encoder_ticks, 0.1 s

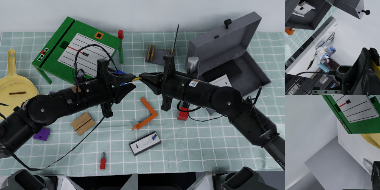R joints 33 69 -53 58 26 56, 269 -25 303, 48 77 -42, -65 -1 -76, 2. L joints -37 66 -53 -56 25 -63, 247 16 321, 47 -79 -39, 66 1 75, 20. Camera 0 2 847, 37 -3 -93, -1 -100 3
2419,2830,1450,2710,2346,2688,2,1624,2803,1449,1406,2331,1326,20

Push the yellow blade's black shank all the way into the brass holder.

2419,2842,1435,2666,2340,2700,0,1638,2781,1456,1424,2351,1315,20
